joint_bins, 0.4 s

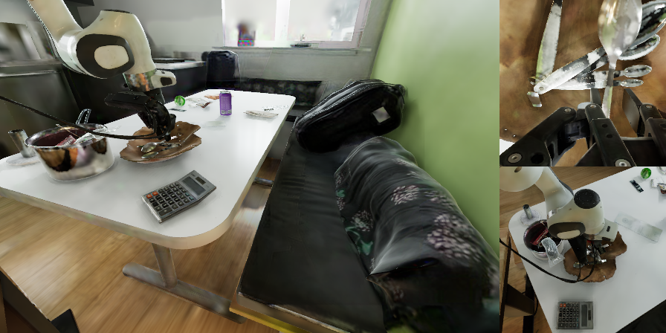R joints 16 32 -1 -127 11 171 -16, 572 137 45, 17 7 -98, -34 94 1, 28. Camera 262 -508 314, 67 55 -50, 65 -76 3

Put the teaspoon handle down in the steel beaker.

128 128 128 128 128 128 128 82
